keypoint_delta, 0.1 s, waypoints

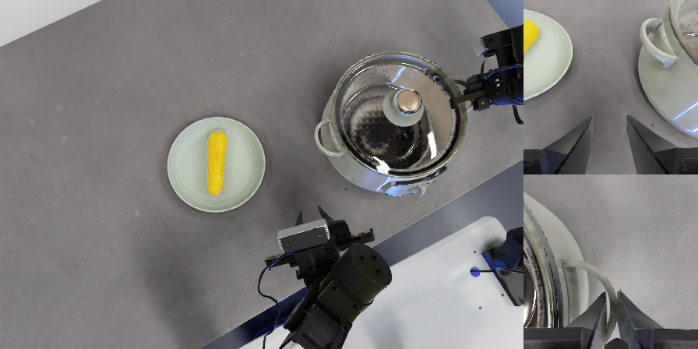R 382 697 320, -11 93 35, 96 0 29, 8. L 80 673 89, -6 65 76, 95 -19 24, 27. Camera 809, 0 97 23, 100 0 0

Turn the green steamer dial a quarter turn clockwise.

R501500501505500500491500496 L534505492498495505488490506
